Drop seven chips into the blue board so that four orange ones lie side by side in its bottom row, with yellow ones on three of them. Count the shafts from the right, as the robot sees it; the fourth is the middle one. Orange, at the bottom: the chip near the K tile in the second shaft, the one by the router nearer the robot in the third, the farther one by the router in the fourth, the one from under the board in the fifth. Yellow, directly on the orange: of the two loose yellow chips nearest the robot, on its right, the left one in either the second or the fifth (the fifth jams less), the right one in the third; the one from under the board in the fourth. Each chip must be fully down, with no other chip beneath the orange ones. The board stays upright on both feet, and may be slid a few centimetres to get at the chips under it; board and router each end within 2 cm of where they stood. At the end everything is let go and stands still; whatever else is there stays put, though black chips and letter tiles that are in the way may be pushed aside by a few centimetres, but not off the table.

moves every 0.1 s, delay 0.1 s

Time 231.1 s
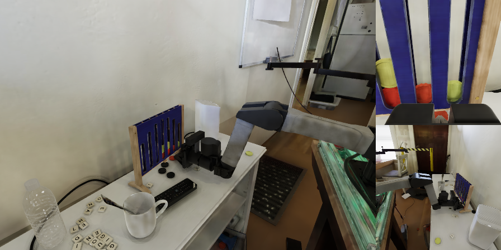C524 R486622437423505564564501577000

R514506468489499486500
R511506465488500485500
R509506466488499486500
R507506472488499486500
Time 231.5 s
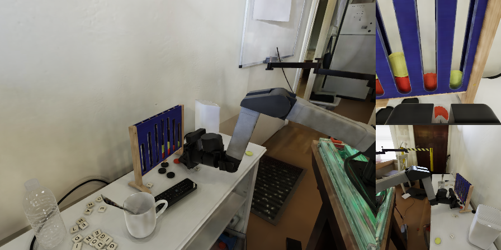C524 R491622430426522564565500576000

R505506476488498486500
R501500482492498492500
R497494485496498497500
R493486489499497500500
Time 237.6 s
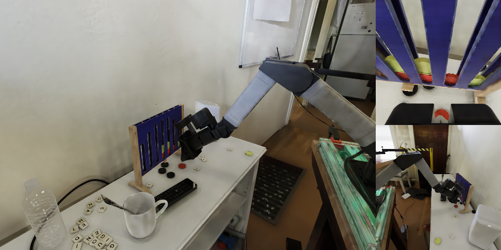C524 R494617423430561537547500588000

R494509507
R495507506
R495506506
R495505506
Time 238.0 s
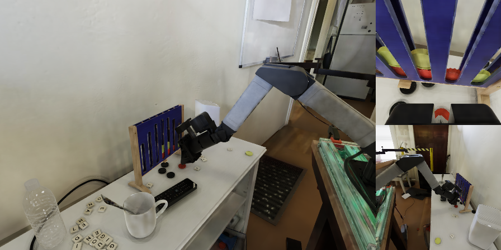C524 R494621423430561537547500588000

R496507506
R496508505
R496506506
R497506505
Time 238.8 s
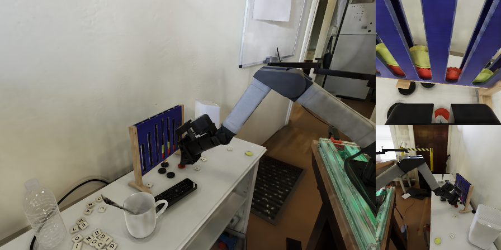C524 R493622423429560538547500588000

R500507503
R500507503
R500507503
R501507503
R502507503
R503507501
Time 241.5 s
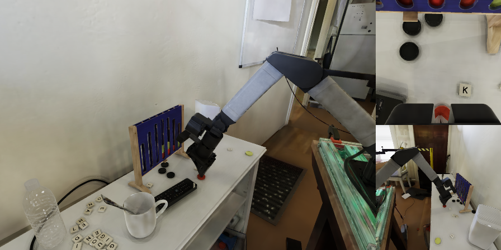C524 R514623404466591525555498583000

R518502488493500493500
R509496491496500497500
R502487494499500500500
R497479496500500502500
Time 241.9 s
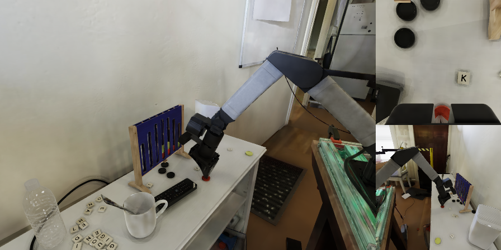C524 R517623403471594521556499583000

R493469498502500504500
R487459501503499507500
R483453502505499509500
R478447504506499512500
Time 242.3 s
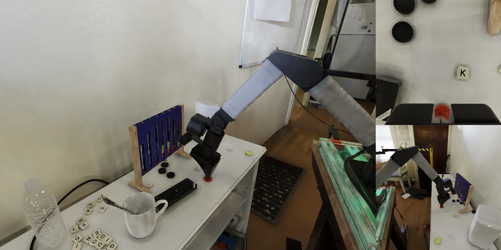C524 R519622402474595519556498583000

R482452503503499508514
R487461501500499502509
R491470500496499497517
R487474503495499496506
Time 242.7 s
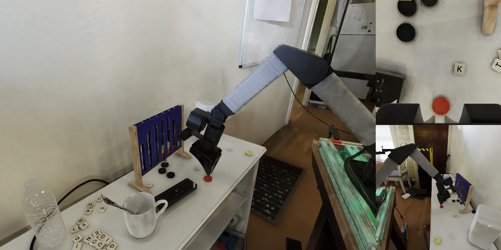C524 R520618401476595518556498583014

R489483503494499494522
R494491500493499493512
R494493499493499494506
R489489500496499499500
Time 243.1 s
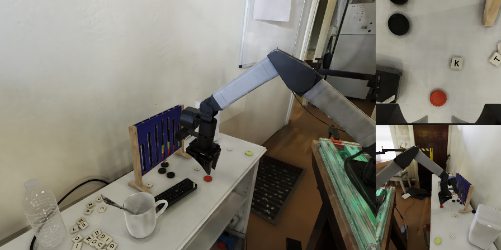C524 R522615402491599510556497583036

R488487501496499500510
R490486501495498498510
R489487501497498500500
R488489502499498503500
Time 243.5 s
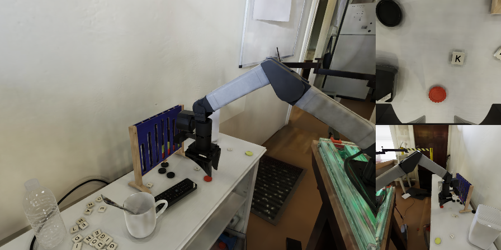C524 R523616401502600502557497582043

R489487501499498503500
R488485501499498503500
R487486502500498505500
R487486502501498505500
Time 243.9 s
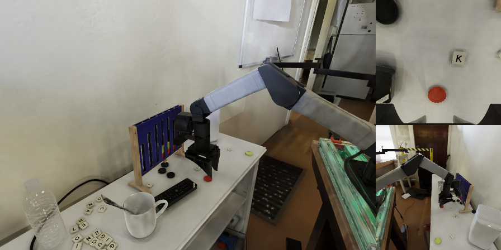C524 R524617401505600500557498582041

R488486502501498505500
R488486502501499505500
R490487501501499505500
R492489500501499504500
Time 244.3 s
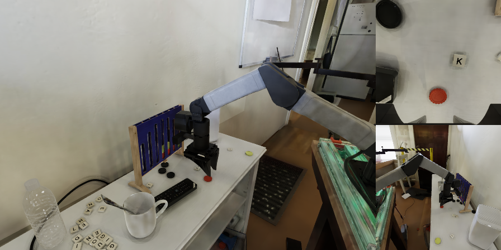C524 R522616401503600499556499583041

R494489500501499503500
R495489500
R495490500
R495490501
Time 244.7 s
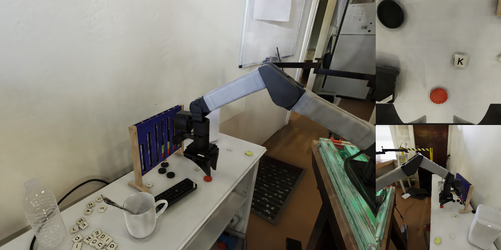C524 R522616401503600499556499583041

R496492501
R498496500
hold
hold
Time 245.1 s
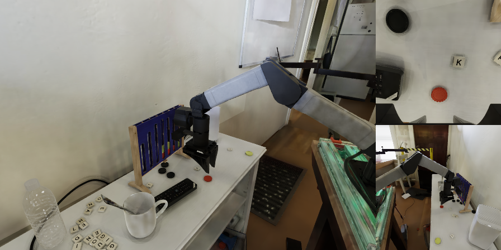C524 R521613402500600500556500583041

R501502500
R501502500
R501502500
R501502500
R501502500
R501502499
R501502499
R502502499
R502502499
R502501499
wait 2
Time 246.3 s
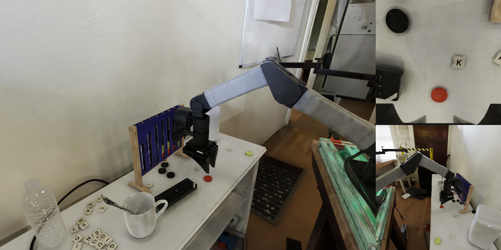C524 R521614402500600500556500583041

R499502501500500499515
R497503502500500499515
R494505504500500500506
R492507505
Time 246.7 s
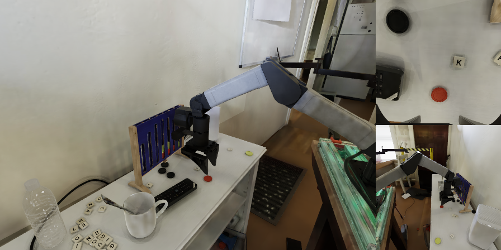C524 R521613402500600500556500583059

R495515503
R499523501499500497500
R503530499498500496500
R504531498498500496500
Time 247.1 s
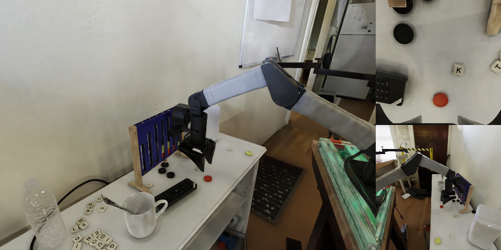C524 R518613403497600501556500583056

R504530498499500497500
R502528499
R504525498499500497500
R509527496498500495500
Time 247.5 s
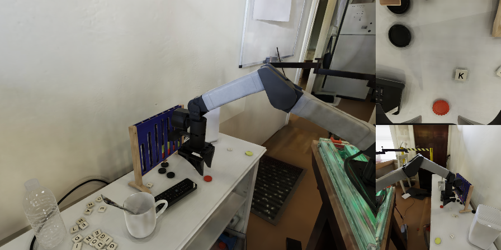C524 R517616404496600502556500583056

R509529496498500495500
R508527497498500495500
R508526497498500495500
R508526497498500496500
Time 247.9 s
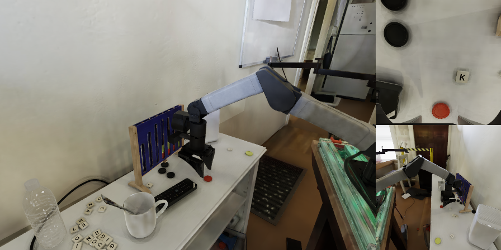C524 R517619404498600501556500583056

R506524498499500497500
R505522498
R508522497498500496500
R510521496498500495500
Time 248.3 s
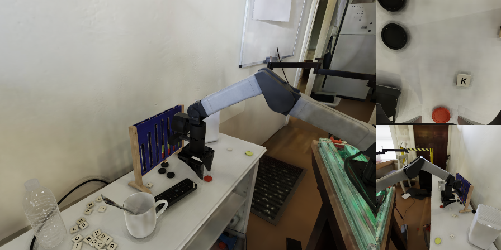C524 R517621404497600502556500583056

R509521496498500495500
R509521496498500495500
R509521496498500495500
R506516497499500497500
R501506500
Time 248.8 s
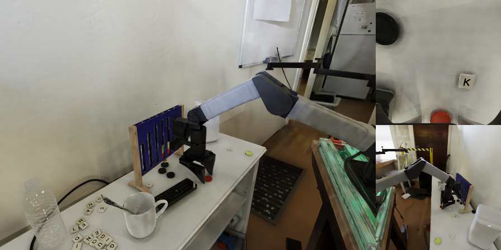C524 R519625403500600500556500583056

R501503500
R501503500
R501503500500500499467
R501503500500500499467
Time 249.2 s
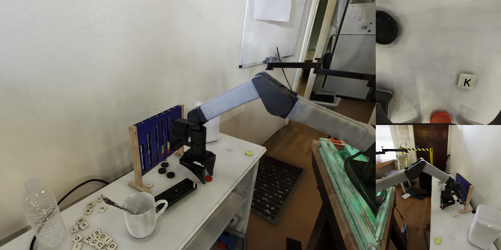C524 R519625403500600500556500583049

R501503500500500500480
R501503501500500500495
R501503500500500499495
R501503500500500499495
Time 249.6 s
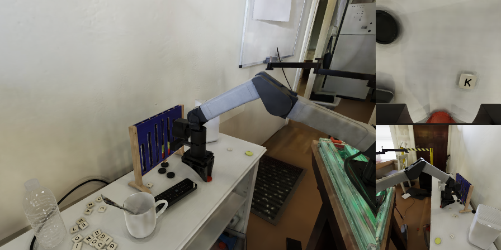C524 R519625403500600500556500583028

R498498501501500501505
R495493503501500502500
R491483504503500504500
R487474506504500506500
R482460509506500508500
R476446512507500511500
R475431511510500515500
R476419510512501519500
R482430507510500515500
R486439503511500515500
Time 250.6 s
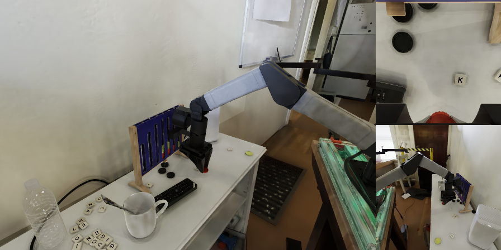C524 R514613405489599506556501583028

R489450500512501517500
R494452496513501518500
R492446497514501520500
R490442499515501521500
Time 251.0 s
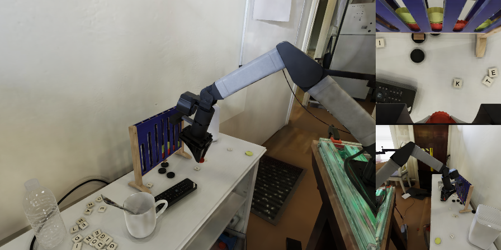C524 R511604406472594518555501584028

R491443500514502521500
R493447500514502520500
R494450499514502520500
R495451498514502520500
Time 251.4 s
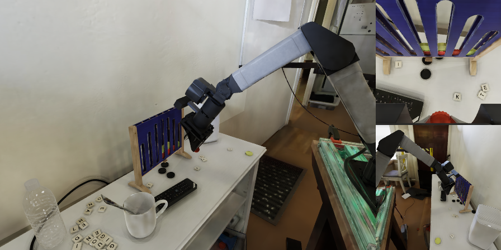C524 R506592406451581531555501584028

R496451498514502520500
R496450499514502520500
R497451499514502520500
R497452499514502519500
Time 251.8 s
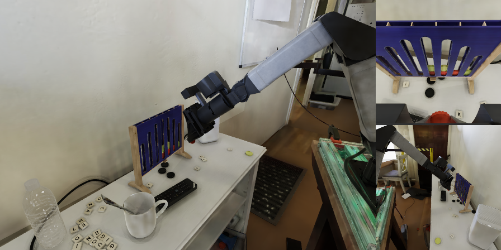C524 R502582406434563542555502583028

R497453498514501519500
R494454499514501519500
R491456500514501519500
R486459501515501519500
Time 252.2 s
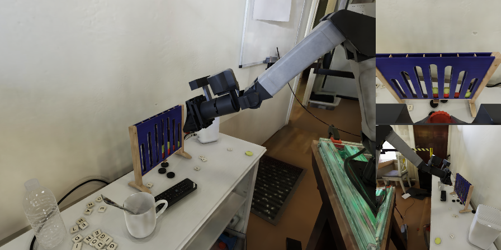C524 R498573406423540550555502583028

R481462501515502518500
R482476501512502513500
R485494501508502506500
R486495503506502504500
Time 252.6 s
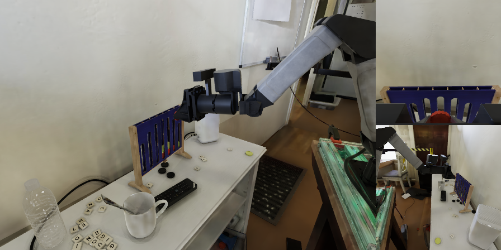C524 R491561407417515554555503584028

R487484504506501506500
R486476503506501508500
R487477501505501507500
R487482500504501506500
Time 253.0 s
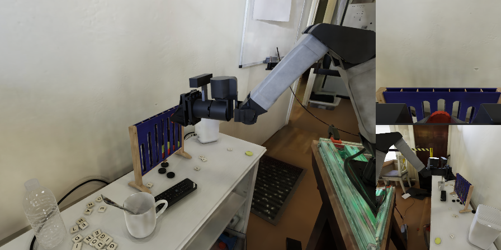C524 R487564408417509555555500583028

R488484500503500505500
R491484500503500505500
R491482500503501505500
R490482500503501505500
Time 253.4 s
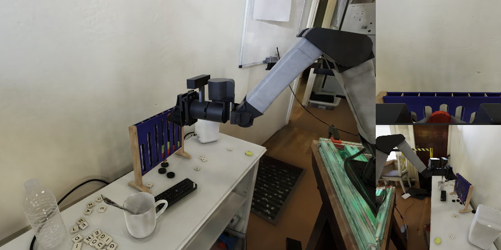C524 R485564408417506555555500583028

R492482500503500504500
R494483499502500504500
R496483499502500504500
R496483499502500503500
